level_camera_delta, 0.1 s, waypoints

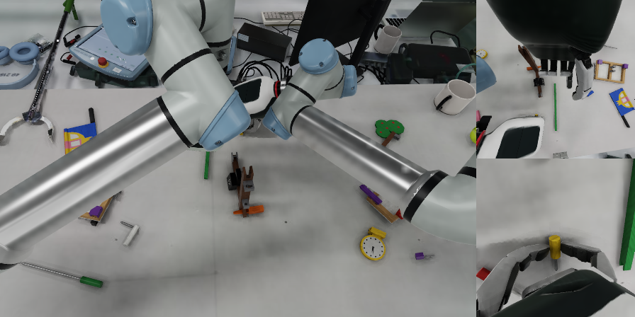R 46 795 598, 2 100 9, -98 0 20, 15, tips 24 112 201, 29 140 203, 11 102 144, -14 105 142, -31 108 141. L -95 582 474, -19 66 72, 12 75 -65, 32, tips -29 98 211, -32 143 213, -15 98 148, 10 103 143, 26 109 141. Camera 804, 4 85 52, 100 -4 0

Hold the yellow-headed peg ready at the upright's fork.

R500500500500500500501t500499500i500500500 L501500500500500500505i500500500r500500500
